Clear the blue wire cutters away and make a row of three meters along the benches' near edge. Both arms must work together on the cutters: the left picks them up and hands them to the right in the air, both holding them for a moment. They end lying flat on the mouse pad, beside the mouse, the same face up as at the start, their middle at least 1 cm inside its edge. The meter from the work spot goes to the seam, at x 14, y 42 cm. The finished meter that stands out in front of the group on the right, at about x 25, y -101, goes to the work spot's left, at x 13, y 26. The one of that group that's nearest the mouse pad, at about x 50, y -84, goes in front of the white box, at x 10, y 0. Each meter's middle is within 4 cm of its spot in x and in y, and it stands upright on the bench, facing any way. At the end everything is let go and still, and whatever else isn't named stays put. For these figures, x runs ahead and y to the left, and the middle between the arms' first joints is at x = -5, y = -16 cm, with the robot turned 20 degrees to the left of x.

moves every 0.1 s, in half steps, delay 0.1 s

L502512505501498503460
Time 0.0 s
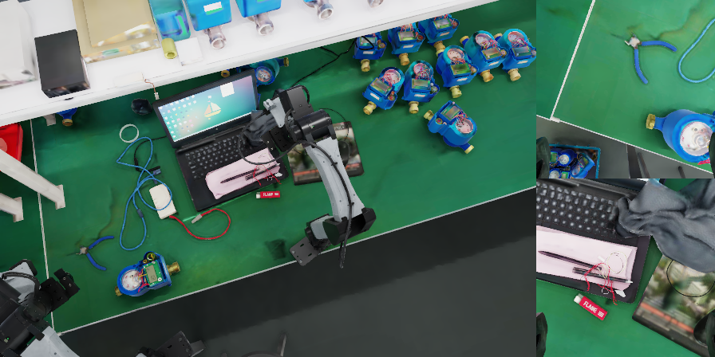C570 R511745372473590535579501561098 L370745266473589537579498561098

L502522510502498505460
L499548522502496505468
L502562531504494506486
L499592543504492506493
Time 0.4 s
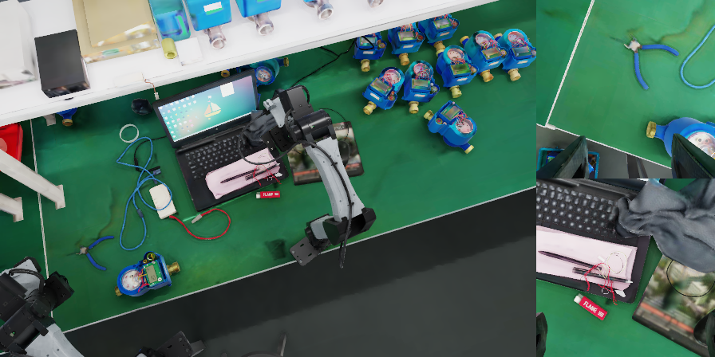C570 R511745372473590535579501561098 L369753270471588539579499561046

L496616549502488505500
L496636550499486502500
L493644551496486500500
L490636544494486498500
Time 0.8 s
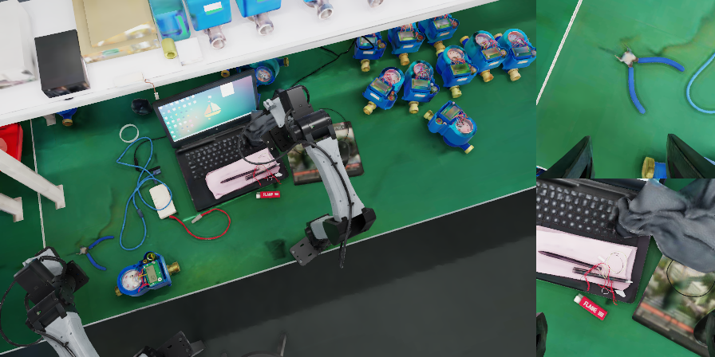C570 R511745372473590535579501561098 L367774281467585541577499564046

L487630534494488498500
L485604524496490500500
L484588517496494500500
L487564510
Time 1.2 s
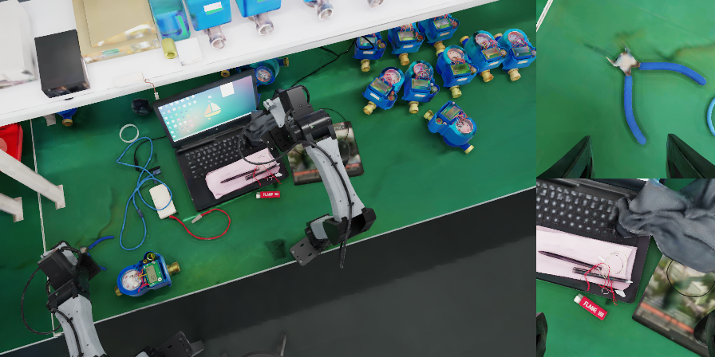C570 R511745372473590535579501561098 L364793287466586538574499567046

L491548505
L494518504
L497500503501500503500
L497494503
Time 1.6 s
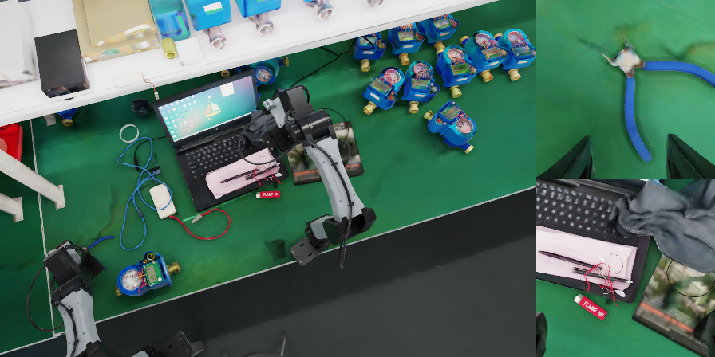C570 R511745372473590535579501561098 L364799288467587537574500567046

L497496503
L497496503
L497496503
L497496501
L497496501
L497496501
L497496501
L497496501
L497496501
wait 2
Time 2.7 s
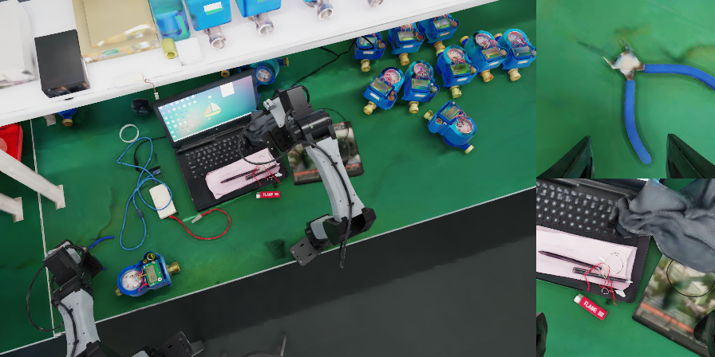C570 R511745372473590535579501561098 L363798288466586538574499567046

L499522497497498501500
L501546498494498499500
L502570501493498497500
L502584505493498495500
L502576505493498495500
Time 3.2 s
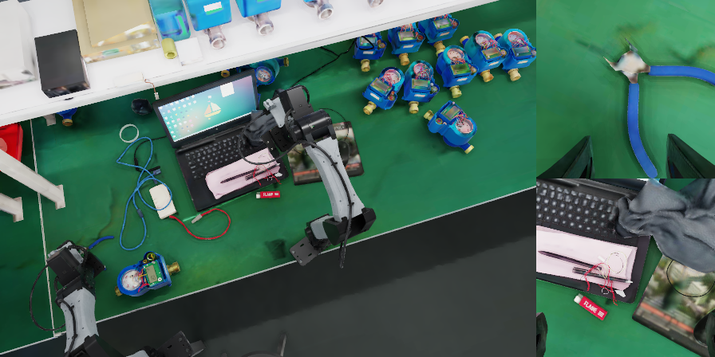C570 R511745372473590535579501561098 L362806289465586537573500568046

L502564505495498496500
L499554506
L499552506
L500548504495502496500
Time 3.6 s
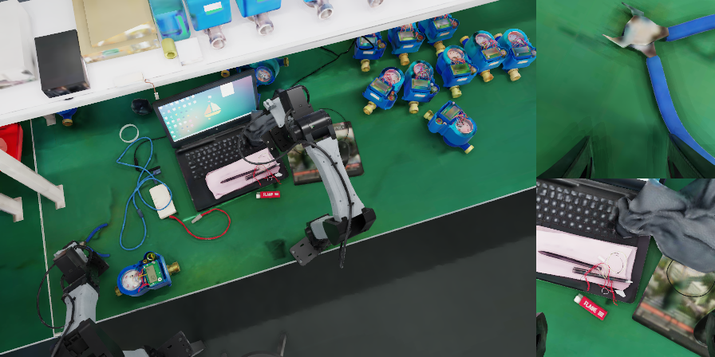C570 R511745372473590535579501561098 L361814291465586537573500569046

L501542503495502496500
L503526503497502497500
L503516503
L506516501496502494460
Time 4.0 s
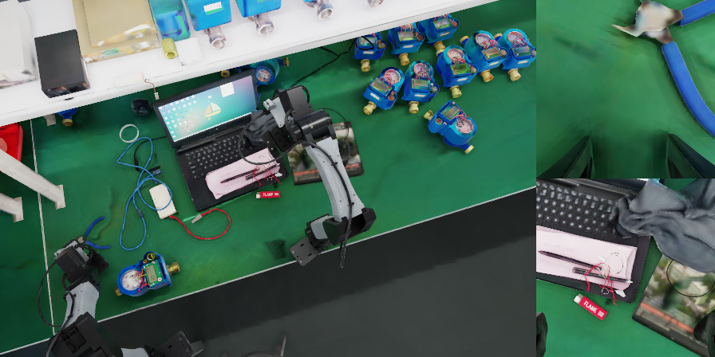C570 R511745372473590535579501561098 L359815292463584538572501569046

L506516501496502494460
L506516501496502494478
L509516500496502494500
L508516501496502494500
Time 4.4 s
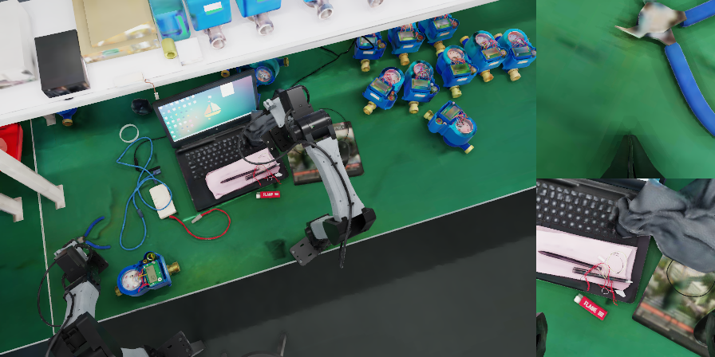C570 R511745372473590535579501561098 L359815292462584538572501569000

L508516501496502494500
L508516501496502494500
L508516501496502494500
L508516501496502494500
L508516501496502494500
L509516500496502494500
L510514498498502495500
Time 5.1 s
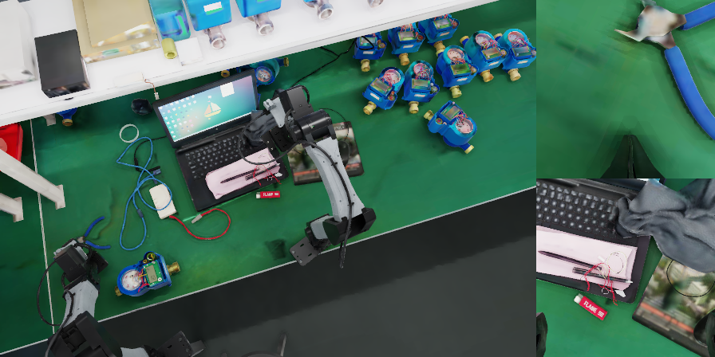C570 R511745372473590535579501561098 L358815293462585538572501569000

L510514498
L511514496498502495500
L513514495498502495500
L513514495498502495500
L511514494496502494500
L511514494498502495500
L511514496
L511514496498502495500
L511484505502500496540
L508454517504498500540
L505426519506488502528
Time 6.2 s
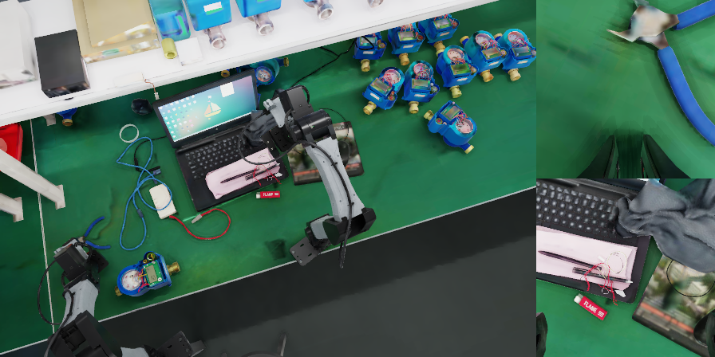C570 R511745372473590535579501561098 L361815293466587537573500568039

L495400522508478508506
L490402537510468511500
L485412550513460515500
L488434547513452515500
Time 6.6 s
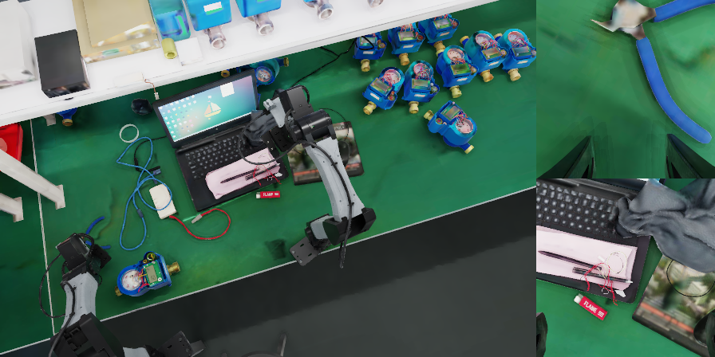C570 R511745372473590535579501561098 L364808297465589530566501575044

L490452544510446513500
L488464536508448512500
L486464533510454513500
L481460524513464515500
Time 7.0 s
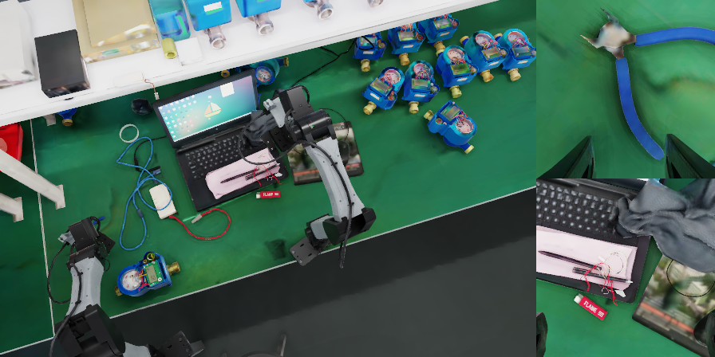C570 R511745372473590535579501561098 L366807302459589520550503587044

L480462520512472512500
L482470507509480510500
L482478501508488508500
L484478502507492509500
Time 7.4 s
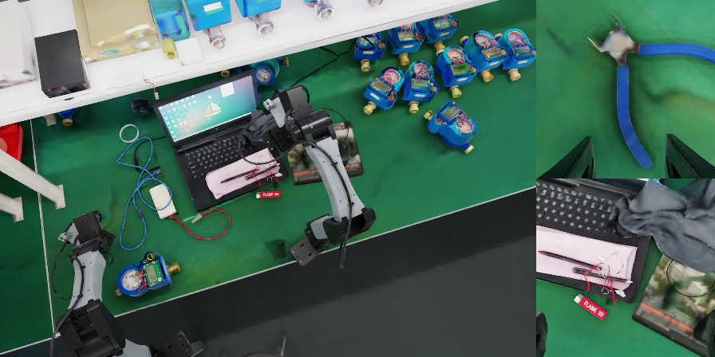C570 R511745372473590535579501561098 L366806303456588517541502591044

L484478502505494509500
L484478502505496509500
L486478503505496509500
L486478503505496509500
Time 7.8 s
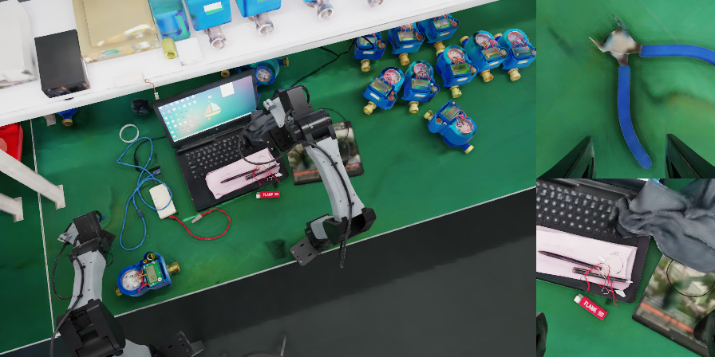C570 R511745372473590535579501561098 L366806303456588517540502592044

L486478503505496509500
L486478503505496509500
L486478503505496509500
L486478503506496507500
L490480502506498507500
L492482503505498504500
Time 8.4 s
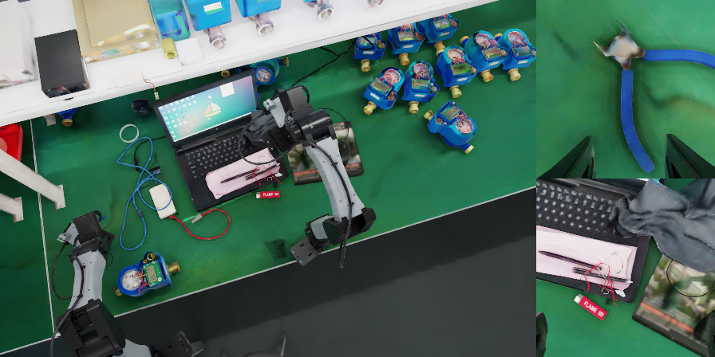C570 R511745372473590535579501561098 L365806303454587517539503592044

L493482501505498504500
L495484502
L495484502
L495484502
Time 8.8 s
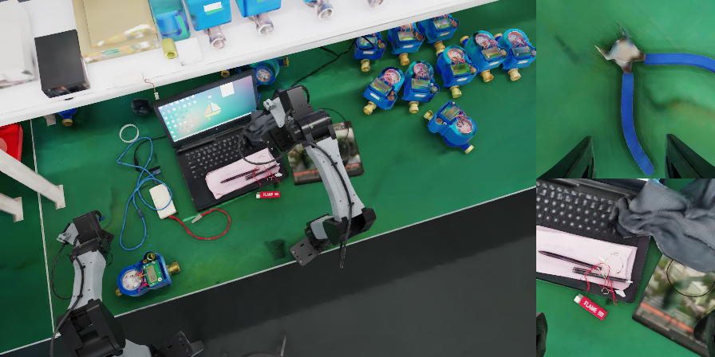C570 R511745372473590535579501561098 L365805303453587517539503592044

L495484502
L497484503
L497484503
L497484503
L497484501
L497484503
L497484503
L497484503
L492512499502500501500
L487538494499498497500
L487558490495498496500
L486576481490498493500
L490582483488500493500
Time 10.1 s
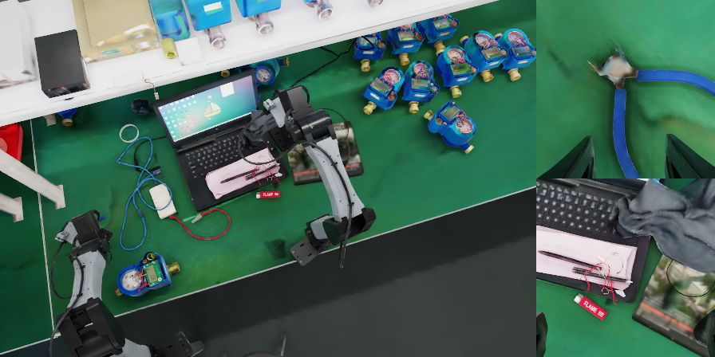C570 R511745372473590535579501561098 L362808306451585520537499593044

L492578483490502493500
L496568485490502493500
L499564482488502493500
L501540492492504494500
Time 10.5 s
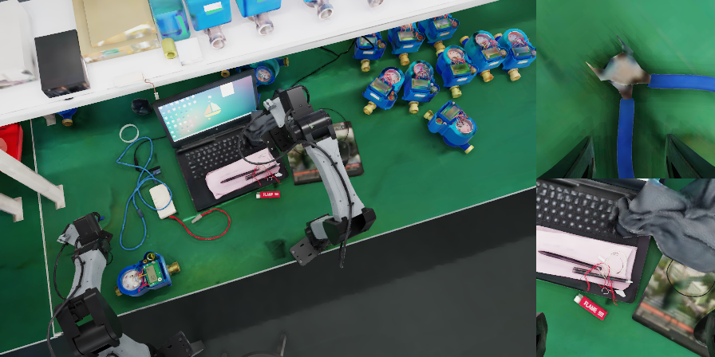C570 R511745372473590535579501561098 L360815306451585519536500593044

L503518499494504498500
L503514497497504497460
L503514497497504497460
L503514497495504496479
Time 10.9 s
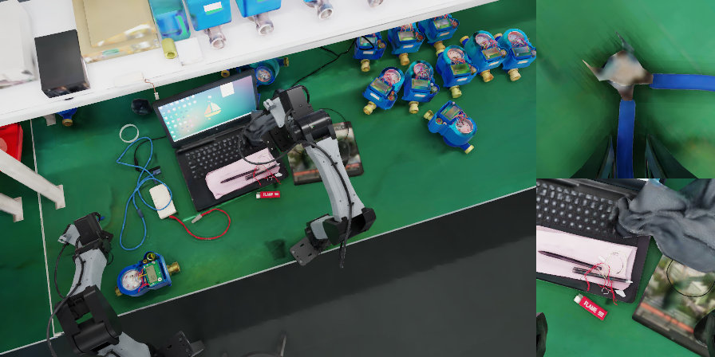C570 R511745372473590535579501561098 L359815306451585519536500593010

L504516495495504496491
L503516497495504496491
L503516497495504496491
L503516497495504496491
L503516497495504496491
L503516497495504496491
L503516497495504496491
L503514497
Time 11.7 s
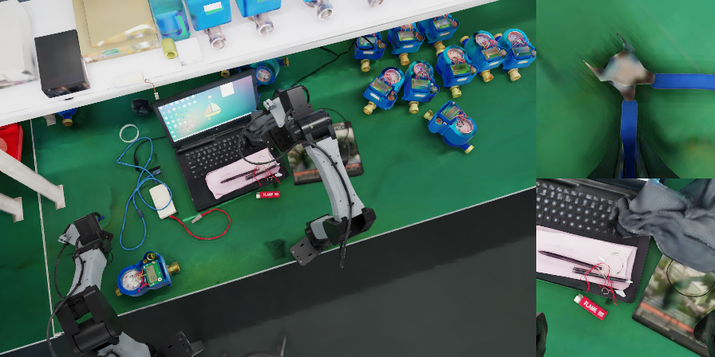C570 R511745372473590535579501561098 L359815306451585519537501593010

L503514497
L503514497
L503514497
L503514497
L503514497
L503514497
L503514497
L503512497
L502512494
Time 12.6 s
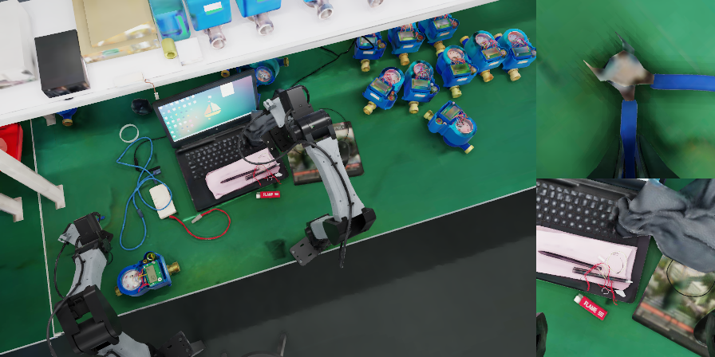C570 R511745372473590535579501561098 L359815306451585519537501593010

L502512494
R489500491504498502460 L504480506503500499491
R478500480506494502460 L505448518507500499491
R456502466508488506462 L508414521508500501491
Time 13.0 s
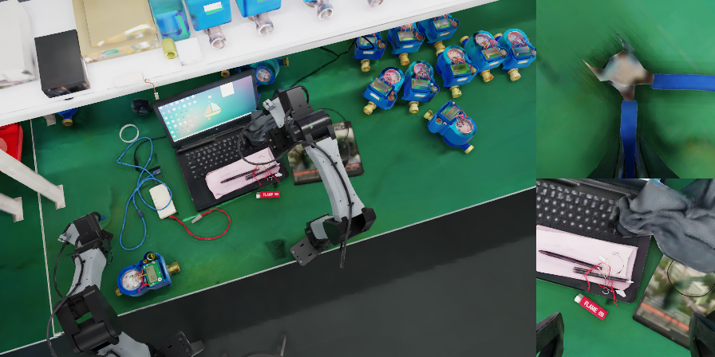C570 R510746371472590534578501562059 L360815306453586517538502593010

R440500457509486508481 L509384524510500507491
R417504444510482513491 L511350531518500510491
R403510436510480513500 L516322539523502512491
R391516429507478514500 L536322548523514512491
